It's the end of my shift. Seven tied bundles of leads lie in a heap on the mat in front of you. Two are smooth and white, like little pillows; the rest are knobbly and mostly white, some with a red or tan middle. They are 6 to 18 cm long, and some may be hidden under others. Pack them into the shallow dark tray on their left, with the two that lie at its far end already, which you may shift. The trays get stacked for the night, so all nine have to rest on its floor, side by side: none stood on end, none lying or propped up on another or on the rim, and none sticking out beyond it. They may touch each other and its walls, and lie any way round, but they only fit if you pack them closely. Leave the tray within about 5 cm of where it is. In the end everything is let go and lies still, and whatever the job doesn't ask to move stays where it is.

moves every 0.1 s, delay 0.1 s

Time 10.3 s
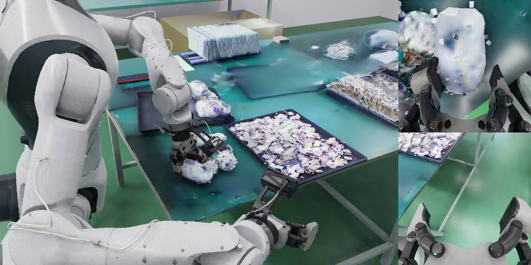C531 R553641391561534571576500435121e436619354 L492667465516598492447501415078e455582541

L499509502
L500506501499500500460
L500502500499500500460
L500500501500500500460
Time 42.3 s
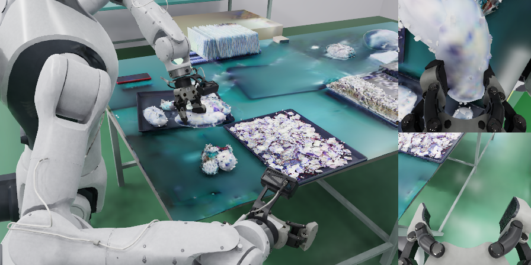C531 R553641391561534571576500435121e436619354 L495645507527590466429495430053e429544573

L474500561504486506490
L473500566504485506490e450509526
L473500565504485505490e448514524
L473501564503484505490
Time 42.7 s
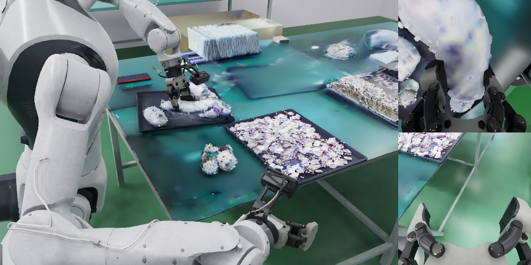C531 R553641391561534571576500435121e436619354 L485645532525594477444494417053e412545582

L472501563503484506490
L473500565503486506490
L474500565502487505490e455518508
L474500566501487505490e458522506
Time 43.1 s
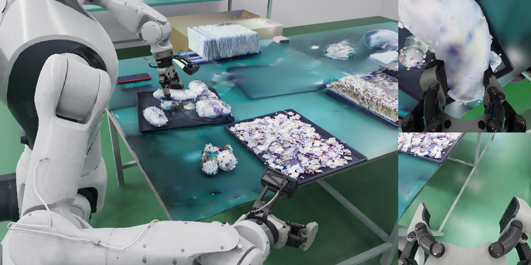C531 R553641391561534571576500435121e436619354 L474645558520597486463494407053e394549587

L473501565500487505490
L474501564501487505490
L474500564502487505490
L480511549502490504490
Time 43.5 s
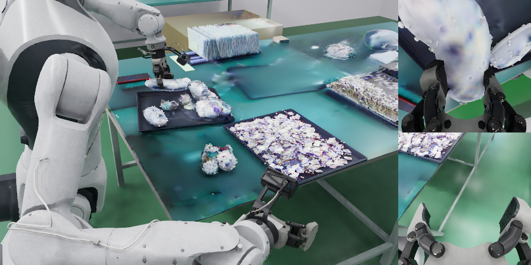C531 R553641391561534571576500435121e436619354 L463645584514598490480493402053e381555588

L486522535501492503490
L491534516500497502490
L496540506e513510503
L497536499e513510503
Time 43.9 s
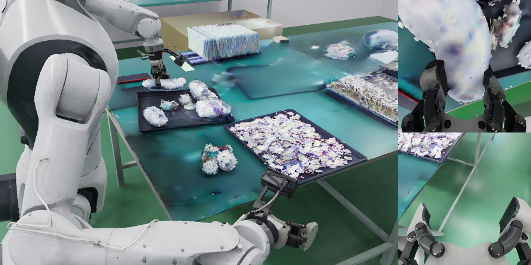C531 R553641391561534571576500435121e436619354 L459652596513599493489494401053e380557588

L497529499
L499522500
L499520500
L498512500500500501514
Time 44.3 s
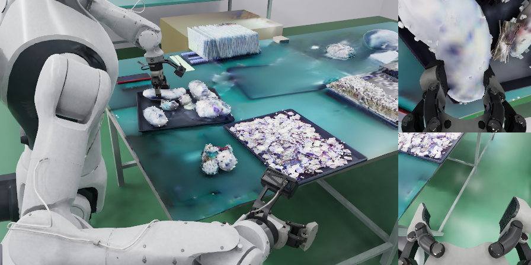C531 R553641391561534571576500435121e436619354 L458665596513599492488494401053e385560589

L498505500500500501511
L498502500500500501509
L499502500
L499502500
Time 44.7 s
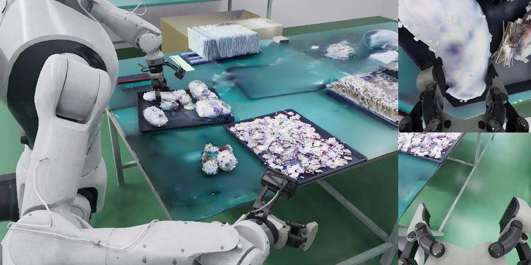C531 R553641391561534571576500435121e436619354 L458666596512599492488494401063e386560589

hold
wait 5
L500485499
L500469499
L509461491500502497500
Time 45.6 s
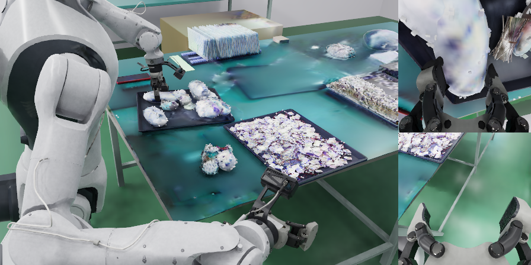C531 R553641391561534571576500435121e436619354 L457664596510599492488494401063e385559589

L515462482499505496500
L525474462498511496508
L534485448498515495509
L536490439497517495512e527499501
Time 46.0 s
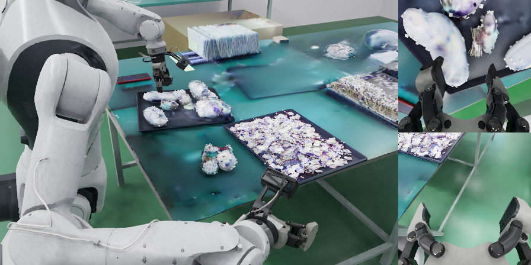C531 R553641391561534571576500435121e436619354 L462652589513599490481493402065e383557589

L535492439497517495508e530502500
L535493438497517495511
L536493437498517496507
L535493438498517496510
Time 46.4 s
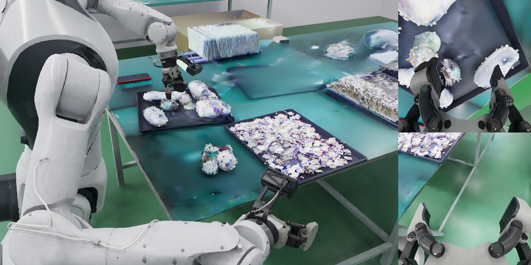C531 R553641391561534571576500435121e436619354 L478649561517597482455491411081e397556588

L535494438497518495507e543505491
L535495439496517496511e544510488
L536495437495517497507
L536495437495517497511
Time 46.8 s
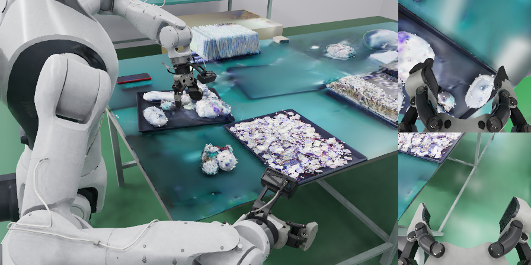C531 R553641391561534571576500435121e436619354 L492646536516595473434490426093e416557583

L536495438495517497507
L535496439495517497511e546517470
L536496439496517497507e544520466
L535496438495516498511
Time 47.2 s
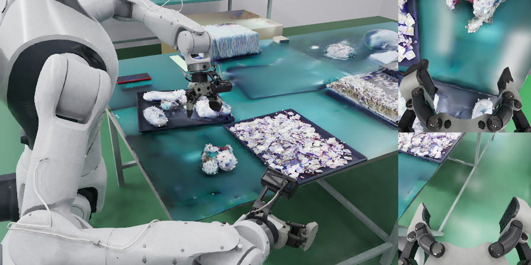C531 R553641391561534571576500435121e436619354 L507645511512592463417489445105e435561572

L535495439495516498507
L528497453496512498507
L522498464497508498500e521514469
L512499483499504499500e509510485
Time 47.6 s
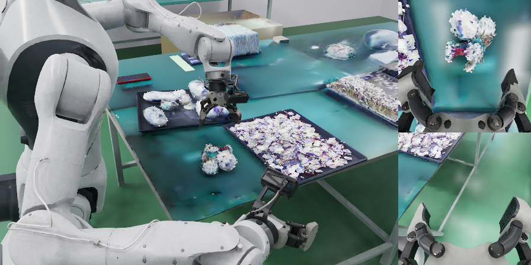C531 R553641391561534571576500435121e436619354 L518643489506589456407488464115e449566557

L504499493
hold
hold
hold
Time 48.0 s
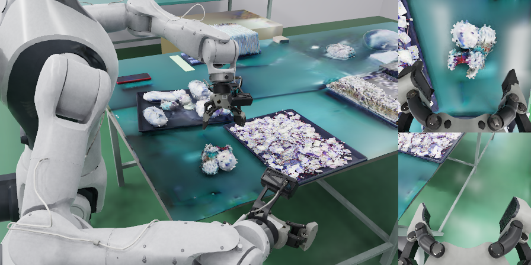C531 R553641391561534571576500435121e436619354 L520643486505589455407488466116e452569552

L500509502502499504500
L500518503505498509500
L499525501506498511500
L499527499506498511500
L497532498503499507500
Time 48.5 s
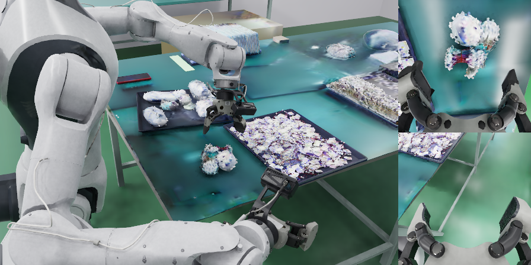C531 R553641391561534571576500435121e436619354 L520650487495592461409479463116e455572546

L495536496
L493531498
L493524498e497518499
L497512498500500500460e498512500
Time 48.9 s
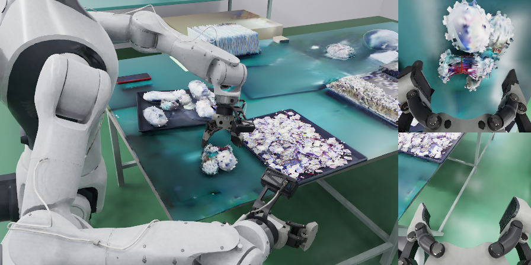C531 R553641391561534571576500435121e436619354 L518663486491592463410477463116e456578540

L498504497499499500460
L501500500500499500460
L500499500500500500460
L500500500500500500460
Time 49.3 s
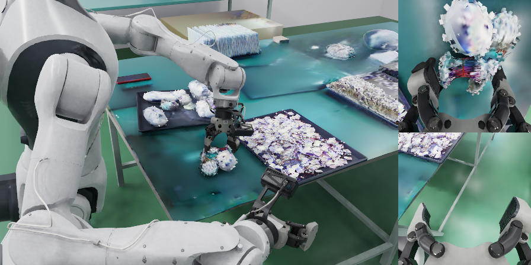C531 R553641391561534571576500435121e436619354 L518665486492592462411476462085e455581540

L500500500500500500460
L500500500500500500460
L500500500500500500460
L501486501
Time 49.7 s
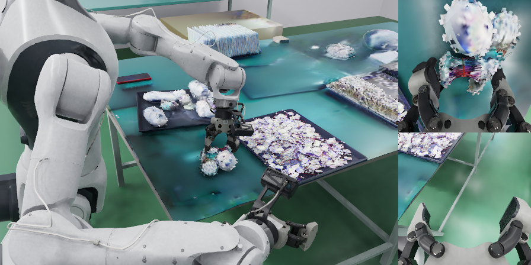C531 R553641391561534571576500435121e436619354 L518665486492592462411476462084e456580540

L503472501
L506457502
L507452503500500499460
L506458503500500499460
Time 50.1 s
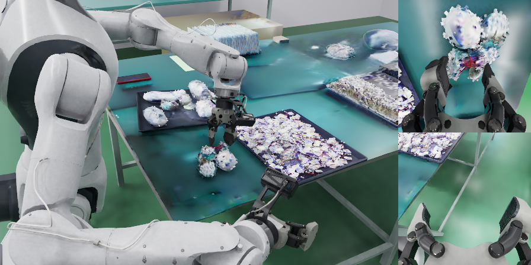C531 R553641391561534571576500435121e436619354 L518653486491592462411475462046e456575542

L505467502500500499460
L500500500500500500475
L500500500500500500493
L498500501
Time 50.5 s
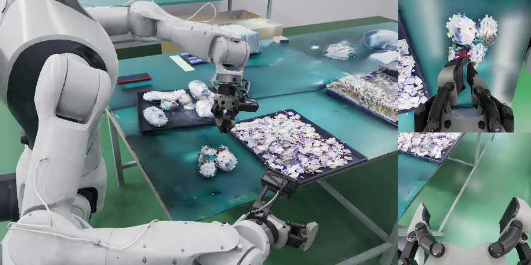C531 R553641391561534571576500435121e436619354 L519645486491592462410476463000e456570544

L501494500
hold
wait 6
L503500494502495498514
L506501489504490496514
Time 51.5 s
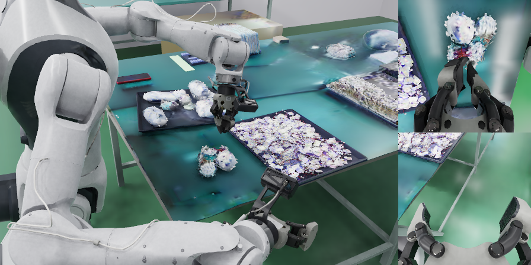C531 R553641391561534571576500435121e436619354 L519644486492592462411476461001e456570544

L507500483506488495531
L507501484506488495522
L503500486504493496513
L502501489503494497522
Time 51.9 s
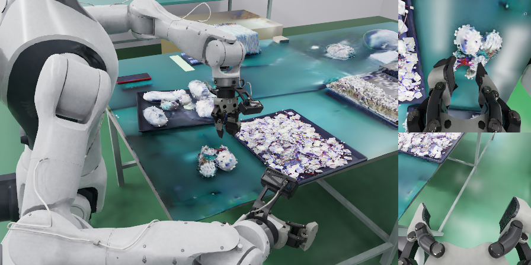C531 R553641391561534571576500435121e436619354 L522644481504595469418485445032e456568543

L504500490504493497520
L504500489504494497513
L503500490503495497500
L502501493502496498500
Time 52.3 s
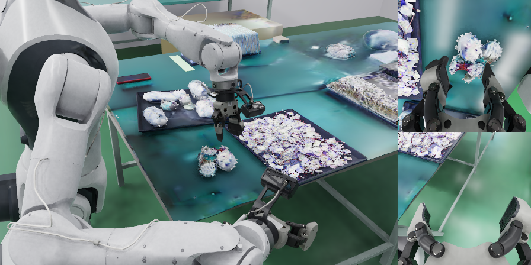C531 R553641391561534571576500435121e436619354 L524644477511596474424491436052e457567541

L501501494502497499512
L502501494502496498512
L503501493502496498508
L502501493502497498500
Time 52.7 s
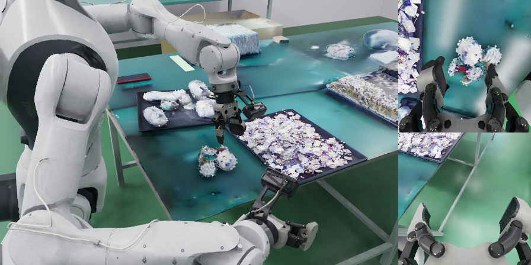C531 R553641391561534571576500435121e436619354 L525644475515596478428495431063e457566539

L501500495
hold
hold
hold
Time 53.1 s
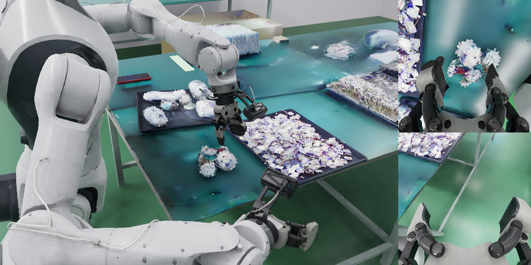C531 R553641391561534571576500435121e436619354 L525644474516597479430497429064e458566538

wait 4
L500508500504500504500
L499516500508500508500
L498523498509500510500
L498526498510500511500
L498532498506500507500
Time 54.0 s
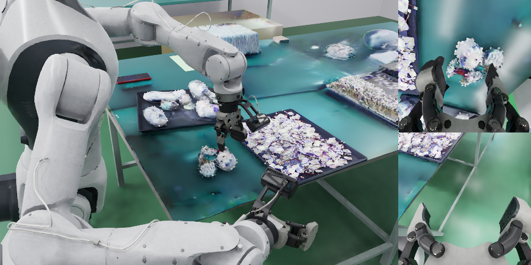C531 R553641391561534571576500435121e436619354 L525650474506599491429497429064e460569527

L498536497
L498526501
L498519500
L499519499
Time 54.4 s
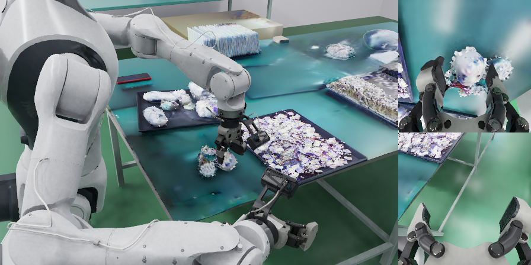C531 R553641391561534571576500435121e436619354 L525660474502600494429497429064e460576518

L498515499500500501460
L498506500500500501460
L498502501500500501460
L498502501500500501460
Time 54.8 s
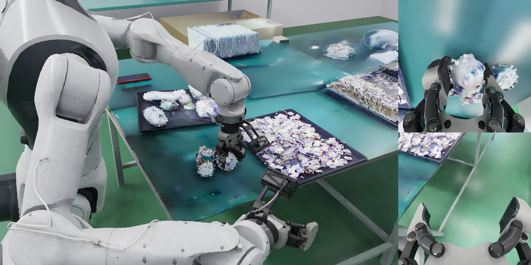C531 R553641391561534571576500435121e436619354 L525665473502600494429497429047e460578516

L498502501500500501460
L498502501500500501460
L498489501
L499477501
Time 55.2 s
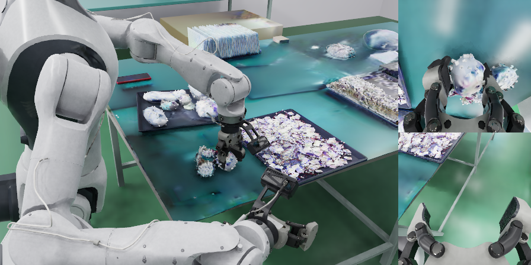C531 R553641391561534571576500435121e436619354 L525665473502600494429497429046e460578516

L503462500
L504454501
L504460500
L504469500
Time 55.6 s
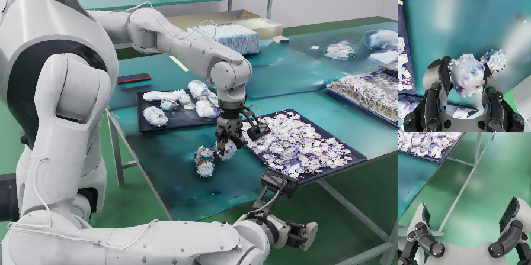C531 R553641391561534571576500435121e436619354 L524653473500600494429496429046e461572520

L502484500
L502493500
L501498500
L501498500
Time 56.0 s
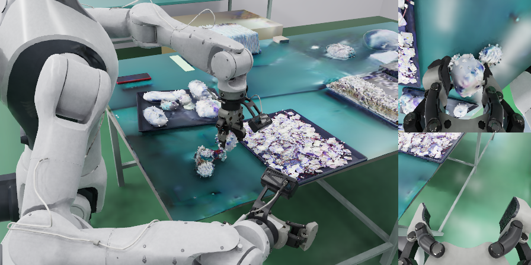C531 R553641391561534571576500435121e436619354 L524646473501600494429496429046e461568521

L502498500
L502498500
L501498500
hold
hold
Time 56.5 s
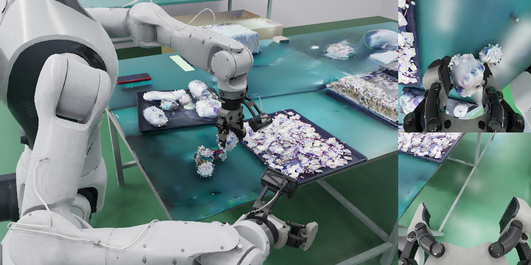C531 R553641391561534571576500435121e436619354 L524645473501600494429497429046e461567521

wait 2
L490500515500497499490
L479501529500495499490
L467501548500493500490
L459501555500492500490
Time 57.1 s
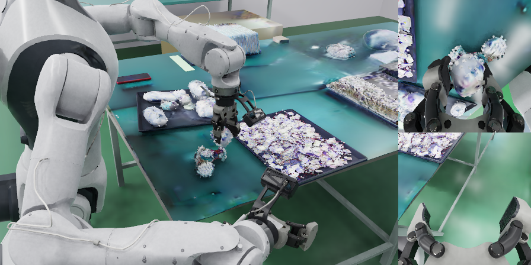C531 R553641391561534571576500435121e436619354 L519645481503600494434497425046e458565534

L456501559500491500490
L456501558500491500490
L456501558500491500490
L456501558500491499490
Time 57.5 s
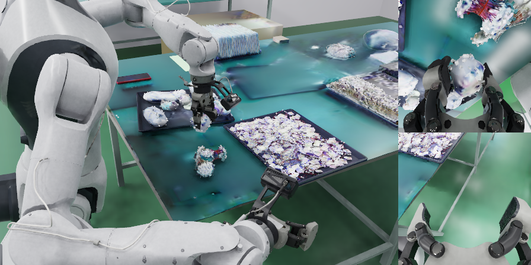C531 R553641391561534571576500435121e436619354 L502646504504600494445497417046e445561561

L455501558500491499490
L455502558500490500490
L456502558500491500490
L456501558500492500490
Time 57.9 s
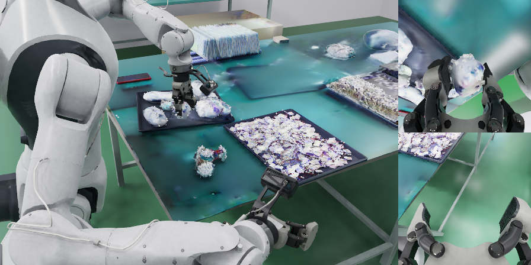C531 R553641391561534571576500435121e436619354 L485646528506600494457497410046e423559579

L456501558500492500490
L456501558500491500490e428508517
L455502557500491500490e427511510
L455503556499491500490
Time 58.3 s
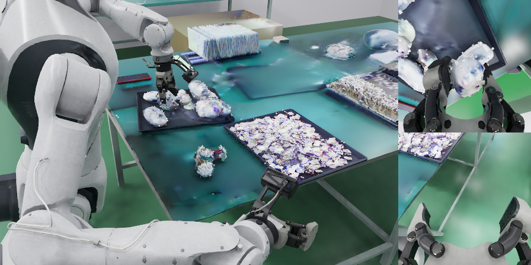C531 R553641391561534571576500435121e436619354 L470646549507600495466498406046e400560588

L457503554499491500490
L459503553500491500490
L472516536500494500490
L484530521500496500490
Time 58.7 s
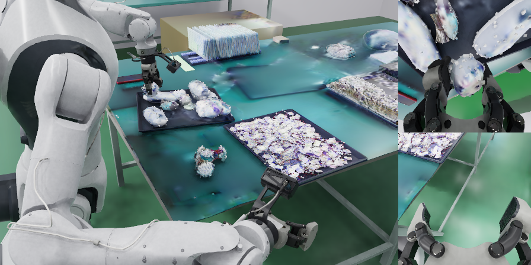C531 R553641391561534571576500435121e436619354 L452648573509600496478498403046e373563588

L491533507
L493529502
L497523499
L497520499
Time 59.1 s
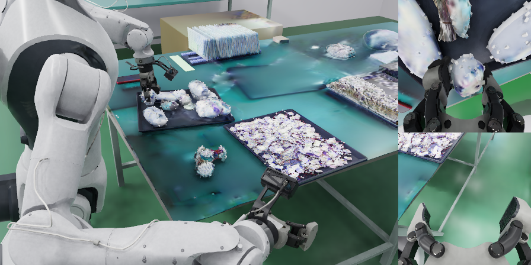C531 R553641391561534571576500435121e436619354 L450658577509599496480498402046e372565587

L498512499500501501514
L498505499500501501511
L499502499500500501509
L499502499
